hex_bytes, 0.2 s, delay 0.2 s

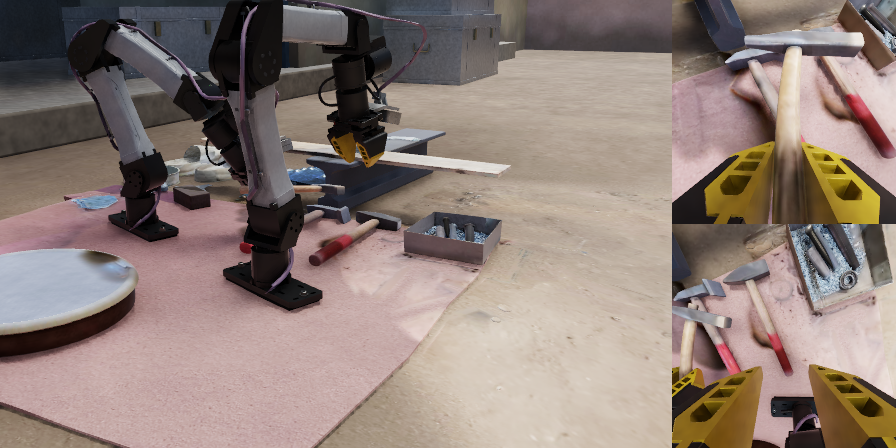R 44 271 1322, 13 98 15, 69 2 -73, 46. L -133 364 1429, 58 80 18, 50 -18 -85, 21. Camera 454, 0 29 96, 100 0 0

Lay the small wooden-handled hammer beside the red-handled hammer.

8047F880680580780A8357336FB8338C890B762FFF
